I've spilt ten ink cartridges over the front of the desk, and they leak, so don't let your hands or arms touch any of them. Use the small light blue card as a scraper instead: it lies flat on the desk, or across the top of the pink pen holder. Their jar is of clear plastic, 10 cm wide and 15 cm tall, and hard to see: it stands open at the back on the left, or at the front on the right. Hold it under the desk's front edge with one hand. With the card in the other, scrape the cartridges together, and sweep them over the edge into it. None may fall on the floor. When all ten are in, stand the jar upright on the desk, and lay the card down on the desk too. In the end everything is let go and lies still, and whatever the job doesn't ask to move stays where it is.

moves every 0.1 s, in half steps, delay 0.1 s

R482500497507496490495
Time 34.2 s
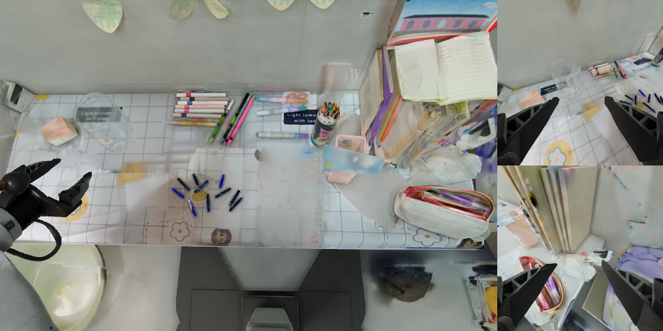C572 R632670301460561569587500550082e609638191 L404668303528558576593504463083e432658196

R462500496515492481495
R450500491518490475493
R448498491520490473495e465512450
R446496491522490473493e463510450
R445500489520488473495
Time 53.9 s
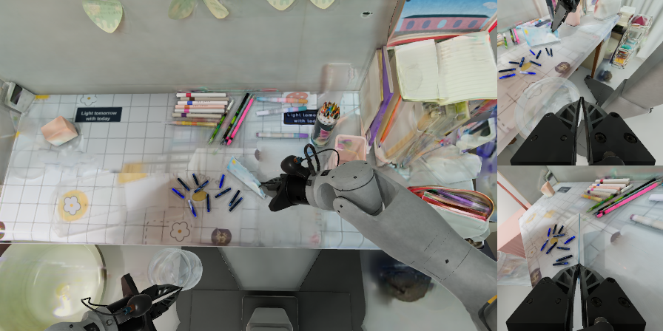C572 R501703301428566521559542569003e603643231 L459699242559571538554500416005e444624147

R498508498
R498508498
R498510498
R498512498
R498512498
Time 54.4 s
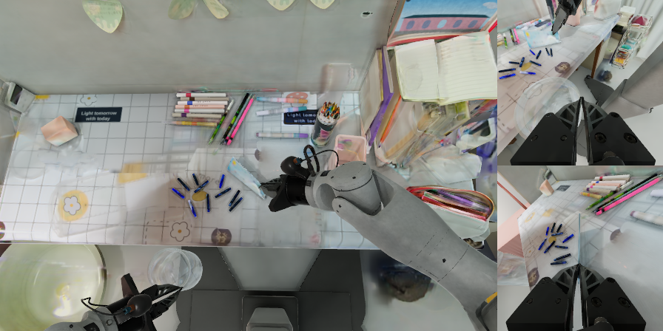C572 R501705301428566521559542569003e603643231 L459699242559571538554500416005e444624147

R498512498
R500514498
R502516498
R500500500500500500498
R500500500
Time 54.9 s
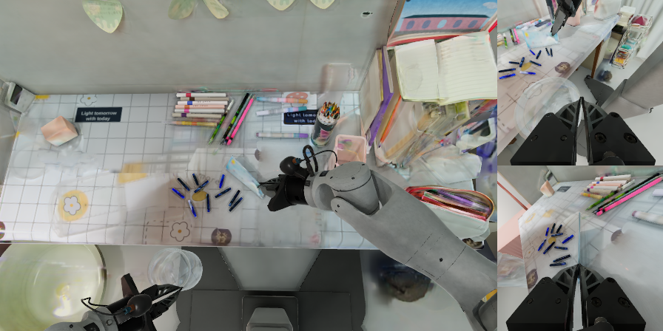C572 R500706301427565521558543569002e602644232 L459699242559571538554500416005e444624147

hold
hold
R498500498 L502508500
R496498496 L506516500
R489498485 L512528499500502500496
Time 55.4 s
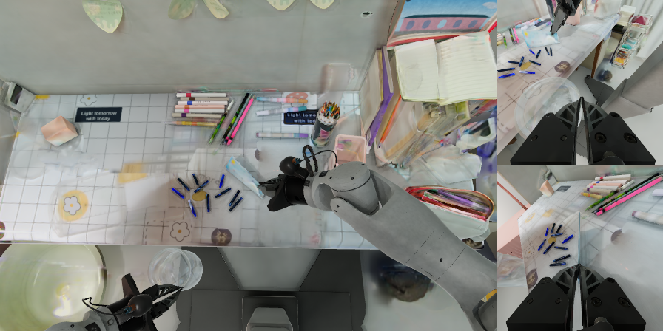C572 R500706301428566521559542569002e602644231 L459700242559571538554501416005e444625148

R479498475 L516538499
R470498466 L520552499500504498496
R464498462 L524562499500506498496
R460500458 L526564502
R458500457 L526564502500504500496
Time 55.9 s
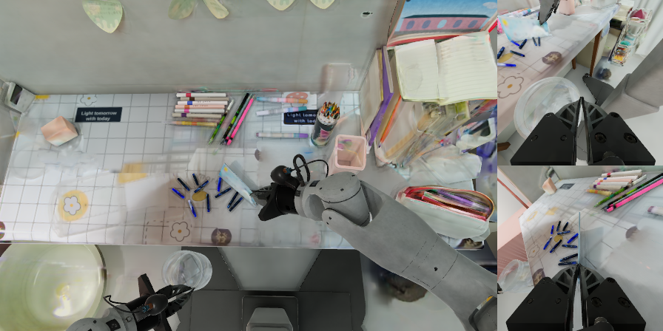C572 R493706294428566522559542569003e600646229 L464715241561571536551501414005e445631151

R460498460 L524554505
R460498460 L519544509
R462498462 L520530527
R466498466 L522518537
R473498474 L518508541
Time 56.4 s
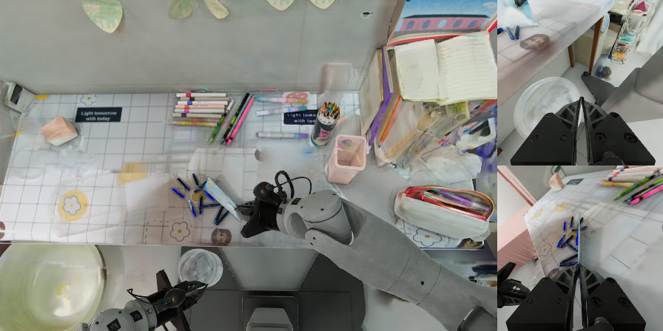C572 R485705287428566522559542569003e597650226 L469725244561571535550500413005e446637155

R475500478 L512504533
R477500479 L510500527
R481498481 L509500521
R485498485 L507500516
R489498489 L505500510
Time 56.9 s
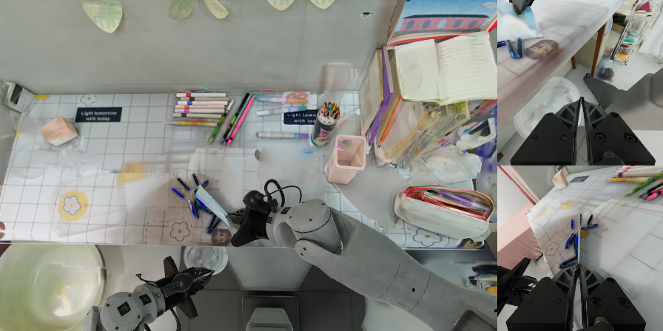C572 R481705283428566522559542569003e594652225 L472726251561571536550501413005e446642159

R489500489 L504500506
R491500489
R491500487
R491498489 L500500500
R489498489 L502500502
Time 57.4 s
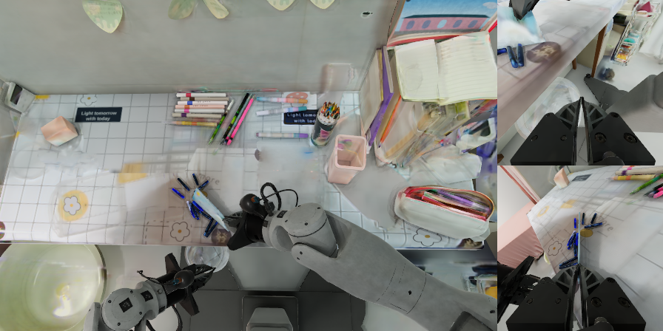C572 R479706281428566521559542569003e593653224 L473726253561571536550501413005e446643160

R491498489
R494498492
R496498496
R496500496
R496500496
R498500498
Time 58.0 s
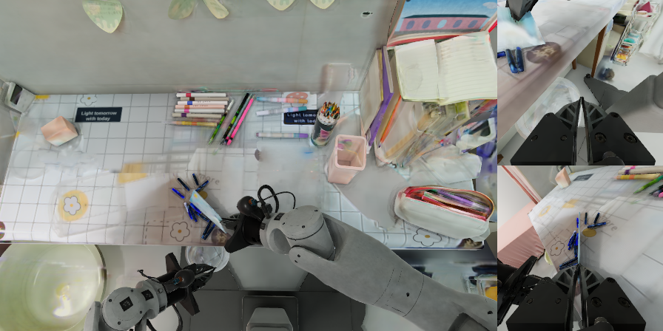C572 R477705280428566521559542569003e593653224 L473726253561571536550501413005e446643161

hold
hold
R496498496 L500500500500502500496
R492500492 L498500502498504500496
R489500485500496500498
R485500483
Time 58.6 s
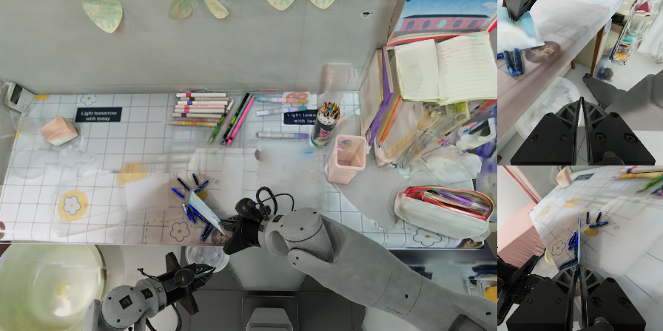C572 R476706278427566521558542569003e592654224 L473726253562571534549500413005e445643161

R483498483
R485500481500496500498
R485502479 L498500500
R485500481 L496500500
R483500479498496500498 L496500500
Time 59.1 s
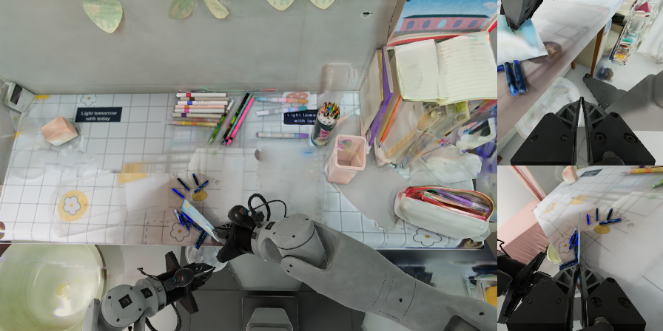C572 R472705274427566519557542571003e590655223 L473726253562571534548500413005e445644161

R485500479e497500510 L494500500
R485500481500496500498e497500510 L494500502
R487500483 L494500502
R487498483500496500498 L494500502
R487500483 L494500500
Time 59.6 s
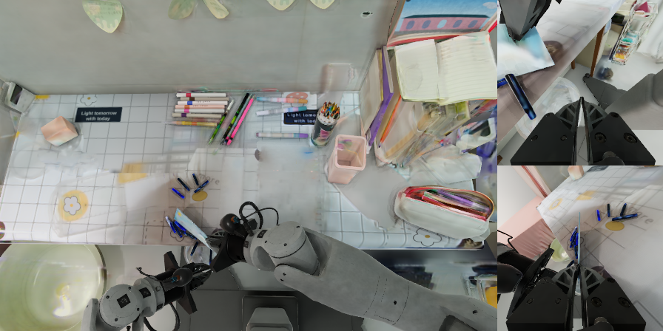C572 R469705269427566517555543572003e589655224 L472726253562571534548500413005e444644162

R489500485 L492500500
R491500485 L490500499
R491500487500498500498 L482500501
R491500487 L476500501
R494502492 L474500502
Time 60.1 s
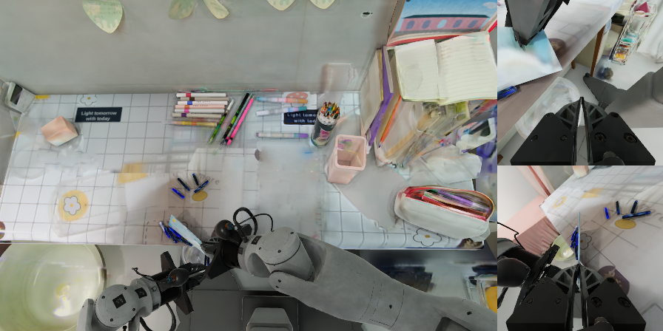C572 R466705265426566515553543573003e588656223 L468726253562571534548500413005e443644162

R496502492500498500498e501496510 L474500500
R496502494e501496512 L474500502
R496502496 L474500502
R494500494500498500498 L474500502
R492500492 L474500500
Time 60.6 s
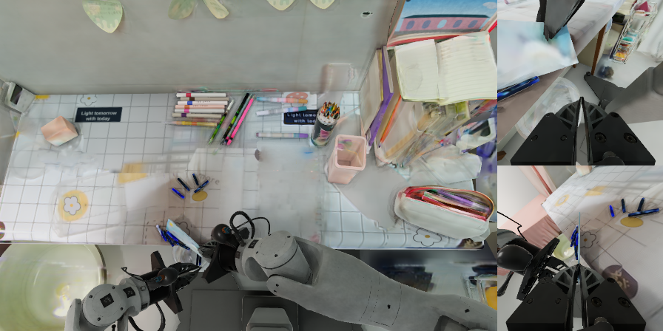C572 R464705263426566514552543574003e587656224 L462726253562571534548500413005e440644163

R492500492 L474500500
R493502490500498498498 L474500502
R491502485 L472500502
R491500485500496500498 L472500502
R489500481 L474500500
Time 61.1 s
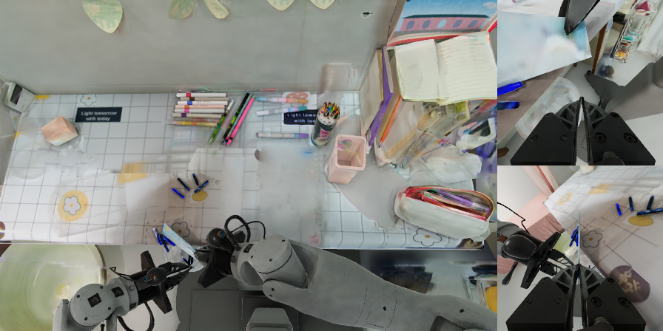C572 R462705260426566513551543575003e586657224 L456726253562571534548500413005e438644164

R489500483 L474500500
R487500481500498500498 L474500502
R487500479500496500498 L474500502
R487500479 L478498503
R487502479500496500498 L480500501
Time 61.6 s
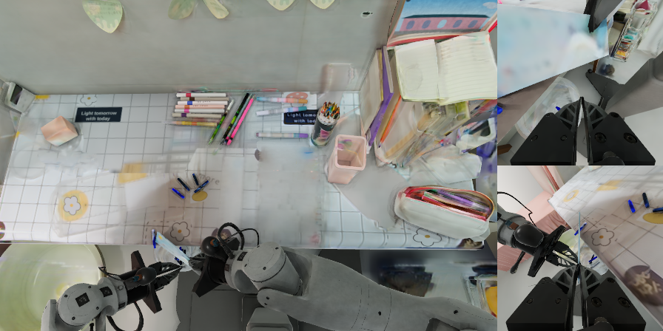C572 R459705256426566512550542576003e584658224 L451726253562571534548500413005e435644165

R493502486e498498508 L486500501
R498496494 L494500502
R502492502
R500488502
R502488504
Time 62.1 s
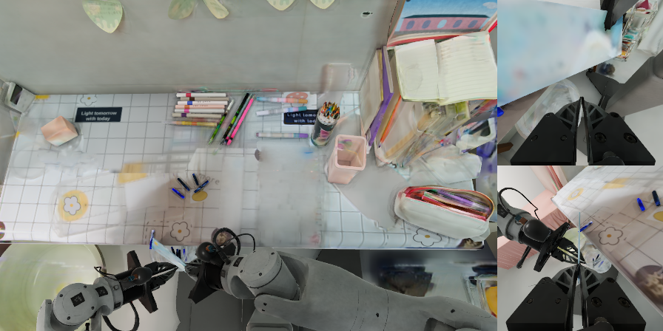C572 R458704253425566510548543577003e583658224 L449726254562571534548500413005e434644166

R502488506
R502490506
R502490504
R502490504
R502494504e505494514
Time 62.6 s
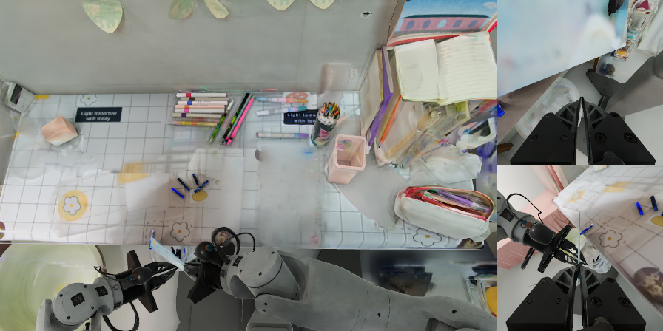C572 R458701253425566510548542577003e584658224 L449726254562571534548500412005e434644166

R502498504e505494514
R502500504
hold
hold
R507498520
R514494541
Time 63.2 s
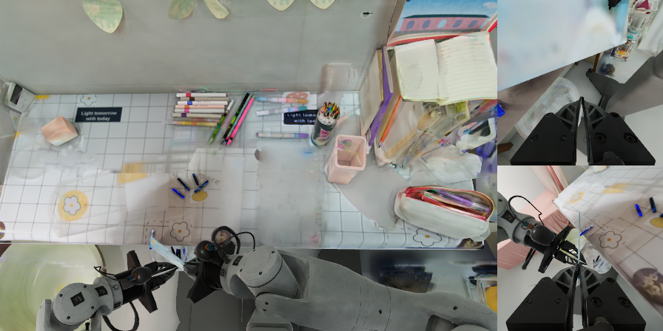C572 R458701254425566510548543577003e584657226 L449726254562571534548500413005e434644166

R519496557500504498498
R518500559500506498498
R517500557500506500498
R518502559500506498498
R518502559502506498498
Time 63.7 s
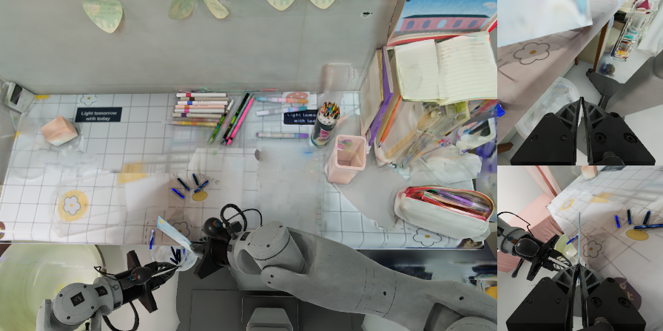C572 R462700268426566512551543575003e585655231 L449726254562571534548500413005e434644166

R516500559
R519502557500506500498e506484530
R520502561500506498498
R521502557500504498498
R517500557500506500498
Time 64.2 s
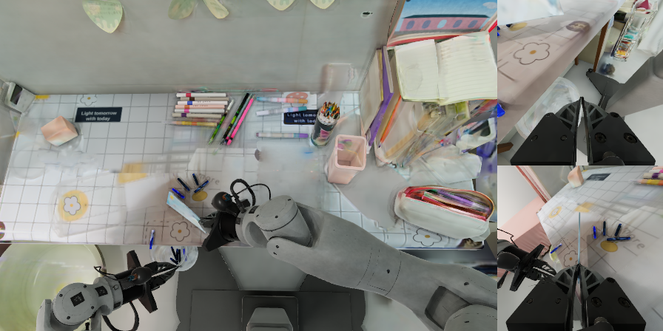C572 R466700281427566515553543573003e586652237 L449726254562571534548500413005e434644166

R518500559500506498498
R516500559500506498498
R516498559
R517500557500504500498
R518500559500506500498
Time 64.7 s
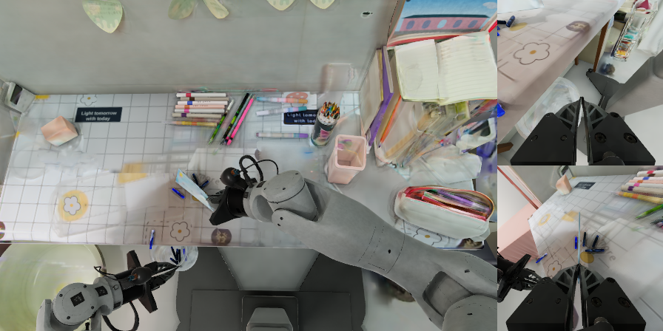C572 R470700295428567518557543571003e586650242 L449726254562571534548500413005e434644166

R515500553
R510498537500504500498e503486522
R508502531e503486520
R510510527
R511512525
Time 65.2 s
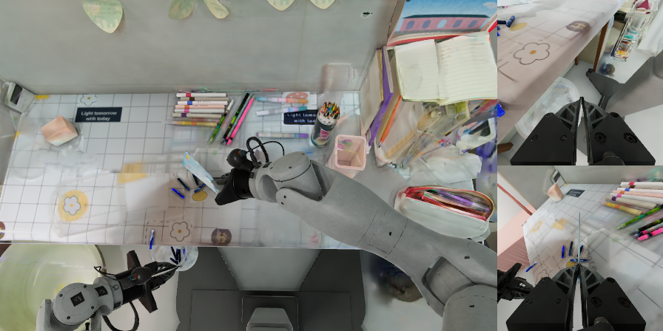C572 R473701304428567519558543569003e586647246 L449726254562571534548500412005e434644166

R505508518
R503506516
R503506514
R503506512
R503506510
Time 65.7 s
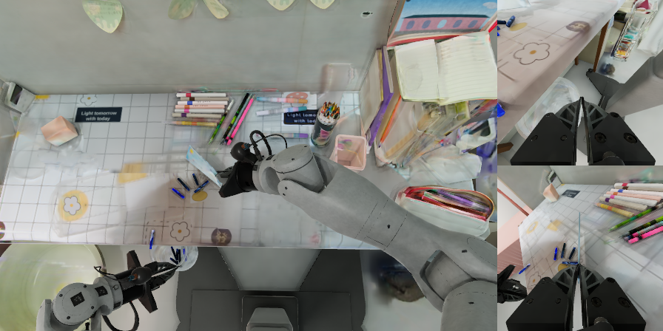C572 R474702308428567519558543569003e585646248 L449726254562571534548500412005e434644166

R503506512
R501506510
R502504506
R500500502e504492508
Re504492508
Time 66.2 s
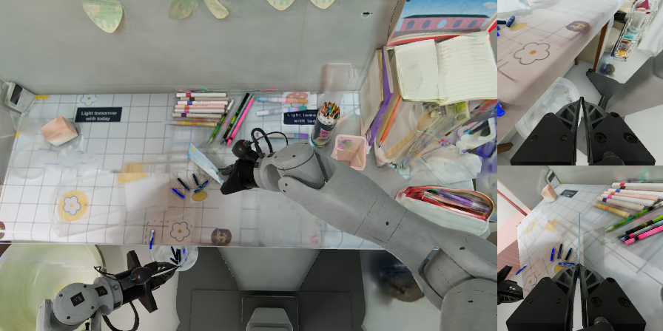C572 R474703309428566519558543569003e585646249 L449726254562571534548500412005e434644166

hold
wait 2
R500504500
R500508500500502498498
R500510498
R498510496
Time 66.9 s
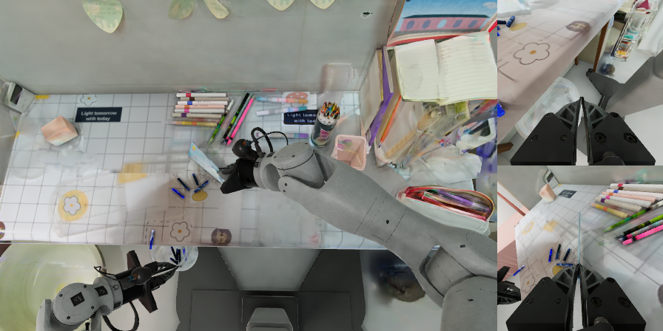C572 R475704310429567520559542569003e585645250 L449726254562571534548500412005e434644166

R498512498
R498512496
R498510496
R498512496
R500514496
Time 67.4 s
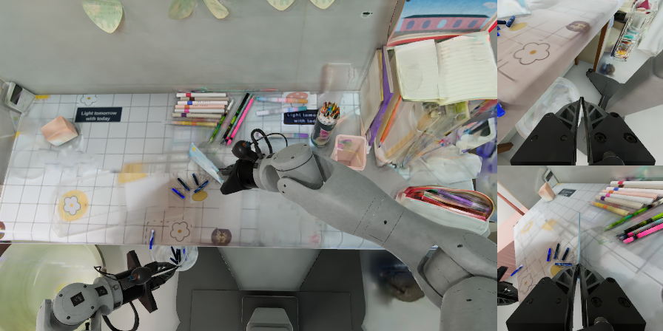C572 R474706310429567521559542569003e584646250 L449726254562571534548500412005e434644166

R500516494
R502518494
R502520494
R500500500500500500498
R500500500
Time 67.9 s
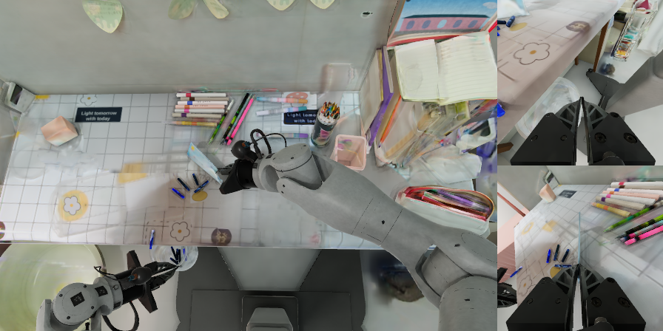C572 R474706311428566521559542569002e584646250 L449726254562571534548500412005e434644166

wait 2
R498500498
R496498496
R487498483
R478500473
R466500460
